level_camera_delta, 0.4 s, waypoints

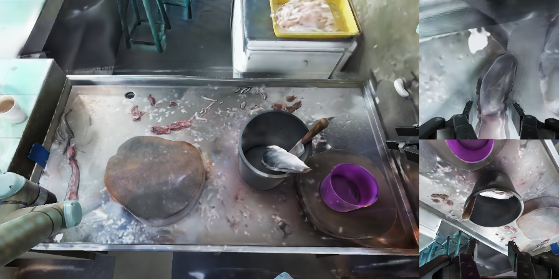R 406 487 262, -45 77 45, -70 0 -71, 43. L -562 996 219, 1 100 0, -97 1 23, 53. Camera 1015, 0 88 47, 100 0 0

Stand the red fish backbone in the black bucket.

R500500500500500500501 L500506500500500500499
